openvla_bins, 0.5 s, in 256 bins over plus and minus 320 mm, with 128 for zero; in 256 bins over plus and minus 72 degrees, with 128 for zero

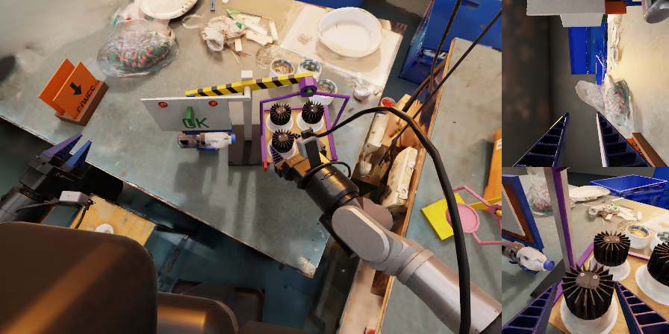R 88 -69 657, -47 -65 59, 87 -47 17, 71. L -411 -64 603, 52 -80 31, -1 35 94, 36. Camera 762, 0 -35 -94

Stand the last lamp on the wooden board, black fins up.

132 133 123 128 128 128 176 128 128 128 128 128 128 89
